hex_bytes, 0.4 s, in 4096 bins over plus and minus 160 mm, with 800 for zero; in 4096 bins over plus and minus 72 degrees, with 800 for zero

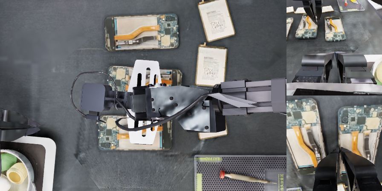R -18 841 4, -14 99 1, 7 0 100, 1. L -221 782 -42, 86 49 -9, -10 1 -99, 0. Camera 865, -2 100 2, 100 2 0

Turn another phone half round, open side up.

8097FF7FF800800800FFF800800800800800800FFF
